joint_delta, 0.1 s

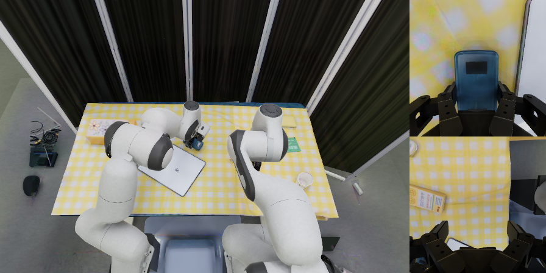R joints 0 -40 1 -154 0 111 46, 323 -251 303, -3 -1 -100, -100 1 3, 85. L joints -23 34 0 -114 0 148 49, 561 19 23, 0 0 -100, -90 44 0, 52. Camera -152 -47 1243, 53 0 -85, 4 -100 2

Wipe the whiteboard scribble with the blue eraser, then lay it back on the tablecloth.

L500496500499500496500460
